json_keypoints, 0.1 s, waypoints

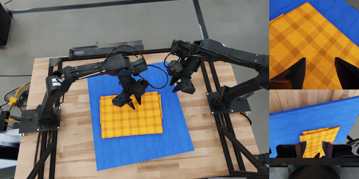R 51 -182 204, -34 45 -82, -93 -5 36, 40. L -7 -5 170, -64 -26 -72, -62 74 28, 36. Camera -256 12 966, 38 -2 -92, -9 -100 -2
{"right": {"points": [91.7, -236.5, 302.6, 78.6, -180.7, 193.0, 23.1, -183.7, 214.2]}, "left": {"points": [69.5, 26.5, 257.0, -24.4, 15.3, 178.0, 9.9, -25.8, 162.6]}}

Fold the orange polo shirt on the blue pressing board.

{"right": {"points": [46.4, -294.3, 319.7, 57.3, -220.5, 220.9, -2.1, -222.7, 231.2]}, "left": {"points": [22.5, -35.7, 259.8, -68.0, -48.4, 176.9, -44.5, -100.2, 178.8]}}
